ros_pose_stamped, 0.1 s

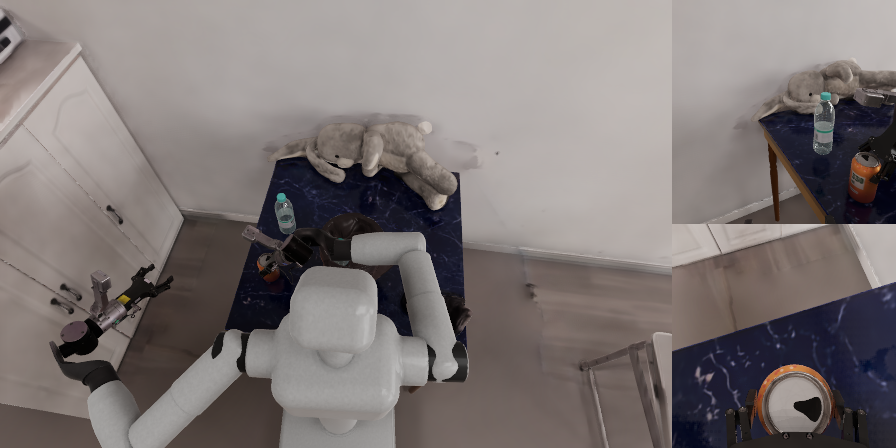R 374 257 95, 23 51 -83, 91 -41 0, 70. L 256 546 236, 85 -44 -28, -46 -89 -1, 71. Camera -195 -17 1263, 54 3 -84, 5 -100 -1
right_pose: {position: {x: 0.3744, y: 0.2575, z: 0.0954}, orientation: {x: -0.802, y: -0.522, z: -0.244, w: 0.158}}
right_gripper: {position: 0.0700}
left_pose: {position: {x: 0.2563, y: 0.5457, z: 0.2361}, orientation: {x: 0.775, y: -0.194, z: 0.585, w: 0.139}}
left_gripper: {position: 0.0706}

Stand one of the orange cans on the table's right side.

right_pose: {position: {x: 0.3738, y: 0.2587, z: 0.0943}, orientation: {x: -0.802, y: -0.520, z: -0.246, w: 0.161}}
right_gripper: {position: 0.0633}
